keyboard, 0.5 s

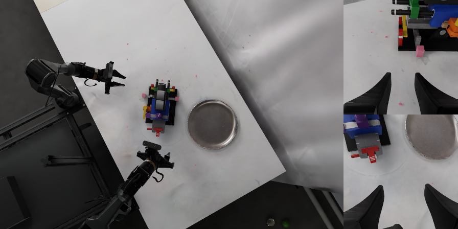R -44 1230 29, 33 85 40, 93 -21 -31, 59. L -248 1353 393, 84 54 -9, -11 0 -99, 33. Camera 1442, 0 99 16, 100 0 0

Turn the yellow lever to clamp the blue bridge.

R> a1 f17 s97 i13 e30 j3
